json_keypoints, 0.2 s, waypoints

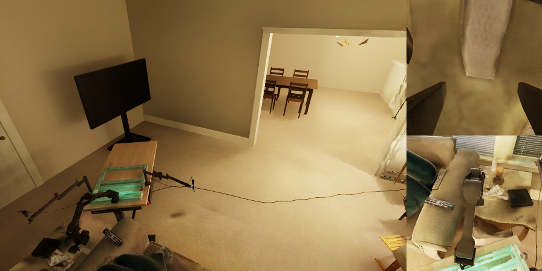R 390 -202 153, -2 -3 -100, 96 -28 -1, 63. Camera 1518 727 1856, -86 8 -51, 10 100 0
{"arm": {"points": [392.9, -198.7, 273.3, 350.4, -190.6, 153.9, 429.8, -213.5, 152.7]}}

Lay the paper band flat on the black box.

{"arm": {"points": [388.7, -198.6, 246.0, 346.4, -191.1, 126.6, 426.1, -213.2, 125.5]}}
